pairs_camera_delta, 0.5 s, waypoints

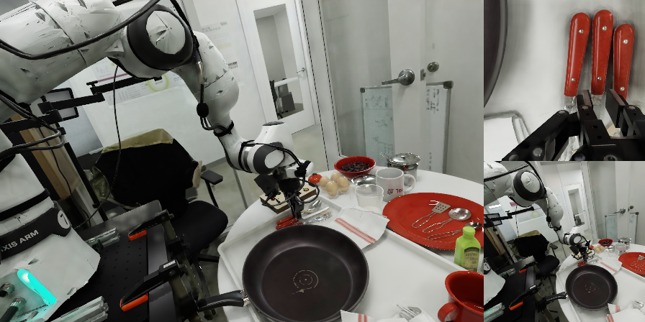R 194 188 841, 27 90 35, -23 -29 93, 22. Camera 548, -27 -90 -34

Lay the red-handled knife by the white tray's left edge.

position x=+7 y=+16 z=+7 rotation rx=-0.2 ry=-0.1 rz=+0.3 grip=+1
